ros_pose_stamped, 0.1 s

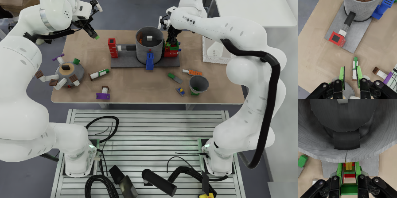R 618 -117 129, -2 26 -96, 100 4 -1, 21. L 504 287 302, 22 -29 -93, -84 -55 -3, 22. Camera -192 25 1009, 43 -2 -91, 0 -100 2
right_pose: {position: {x: 0.6177, y: -0.1167, z: 0.1292}, orientation: {x: -0.686, y: -0.715, z: -0.090, w: 0.099}}
right_gripper: {position: 0.0212}
left_pose: {position: {x: 0.5042, y: 0.2871, z: 0.3017}, orientation: {x: 0.863, y: -0.469, z: 0.170, w: 0.075}}
left_gripper: {position: 0.0218}

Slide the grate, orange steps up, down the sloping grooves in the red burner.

right_pose: {position: {x: 0.6177, y: -0.1173, z: 0.1348}, orientation: {x: -0.687, y: -0.715, z: -0.090, w: 0.099}}
right_gripper: {position: 0.0269}
left_pose: {position: {x: 0.5043, y: 0.2874, z: 0.3017}, orientation: {x: 0.863, y: -0.469, z: 0.170, w: 0.074}}
left_gripper: {position: 0.0213}
